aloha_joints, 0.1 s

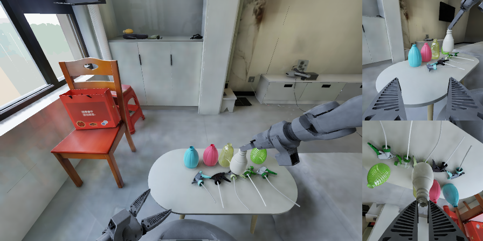R joints -41 -84 -10 -125 -78 56 22, 510 -263 241, 52 24 -82, -41 91 0, 24. L joints 95 19 -4 -101 -9 -22 -36, 343 125 90, 74 -62 -26, -64 -76 0, 119. Base. Camera 41 23 734, 81 1 -59, 0 -100 -1
[1.662, 0.325, -0.071, -1.759, -0.154, -0.385, -0.621, 0.99, -0.714, -1.459, -0.172, -2.187, -1.365, 0.980, 0.376, 0.20, 0.000, 0.000, 0.000]

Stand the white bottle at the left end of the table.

[1.662, 0.325, -0.071, -1.759, -0.154, -0.385, -0.621, 0.99, -0.614, -1.307, -0.245, -2.256, -1.339, 1.104, 0.512, 0.00, 0.000, 0.000, 0.000]
